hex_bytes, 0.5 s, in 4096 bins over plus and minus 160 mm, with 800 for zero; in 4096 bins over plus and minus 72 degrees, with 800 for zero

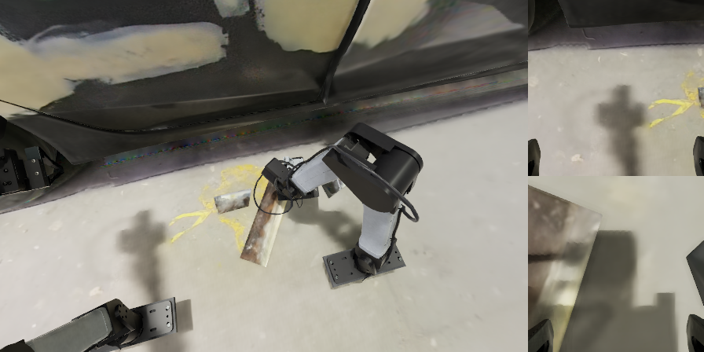R 121 768 346, 23 87 43, 97 -25 0, 85. L -434 397 203, -11 88 47, 97 -1 24, 98. Camera 822, 0 89 45, 100 0 0

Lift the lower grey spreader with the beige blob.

8BDB099316C0843B7B20E800800800800800800000
